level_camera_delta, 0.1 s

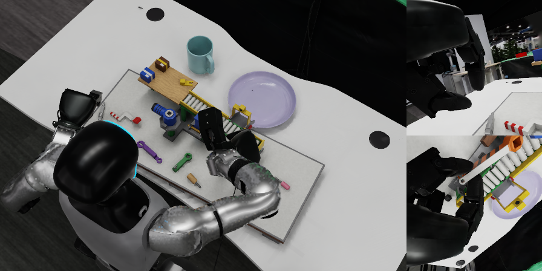R 60 1242 707, -40 74 53, 80 0 60, 7, tips -8 78 128, -6 95 126, -48 45 62. L -291 1265 822, -1 80 60, -53 51 -68, 17, tips 6 -76 130, 8 -97 128, -40 -46 63. Camera 1383, 0 86 50, 100 0 0

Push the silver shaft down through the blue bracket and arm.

R500500501500500500493i500500500 L498502497503519508507t500500500i500500500
